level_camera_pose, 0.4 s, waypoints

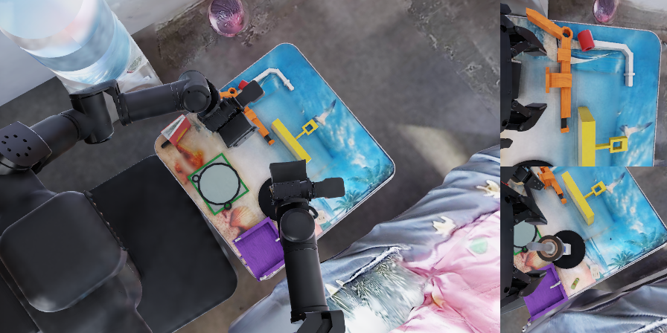R 100 1309 79, 1 100 2, 13 2 -99, 76. L -35 1448 315, 24 96 14, 61 -4 -79, 82. Camera 1497, 0 99 12, 100 0 0
R525827270501600502513502401076 L491862329524596514561496421082

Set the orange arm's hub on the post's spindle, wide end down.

L493869330523596514561496421081
